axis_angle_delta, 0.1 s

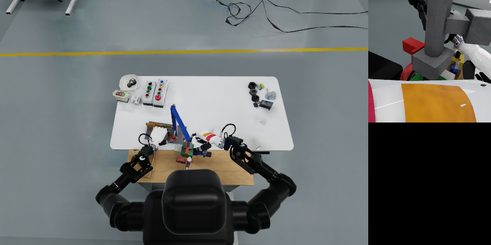R 343 -26 233, -38 84 -38, 88 46 13, 33, tips -71 110 181, -80 171 201, -69 120 144, -87 119 134, -108 124 126. L 439 110 97, 8 -62 -78, 99 -4 14, 9, tips -1 147 168, 5 183 182, 17 144 132, 32 153 122, 53 161 116. Camera -15 8 1237, 44 1 -90, 1 -100 -1

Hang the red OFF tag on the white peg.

right position: 0.0 0.0 0.0; rotation: -0.19 -0.12 -0.97 0.1; gripper: 3.7; index: 0.0 0.0 0.0
left position: 0.4 -0.1 0.1; rotation: 0.09 0.27 -0.96 0.1; gripper: 0.0; thumb: 0.0 0.0 0.0; index: 0.0 0.0 0.0
